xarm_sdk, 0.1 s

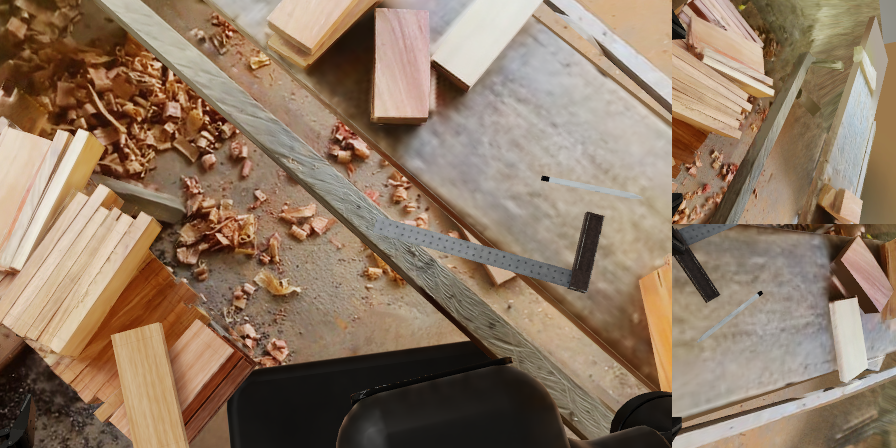R 261 -433 189, 53 21 -82, 39 -92 2, 105. L 257 432 182, 77 -30 -57, -37 -93 -2, 105. Camera 151 57 1010, 21 -6 -98, -26 -97 0
right.set_servo_cartesian([261.1, -433.4, 189.5, 178.7, -34.5, 23.7])
right.set_gripper_position(850)
left.set_servo_cartesian([256.5, 431.8, 181.5, -178.4, -55.4, -23.3])
left.set_gripper_position(850)

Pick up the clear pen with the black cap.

right.set_servo_cartesian([264.1, -432.8, 183.0, 178.1, -33.7, 26.2])
right.set_gripper_position(788)
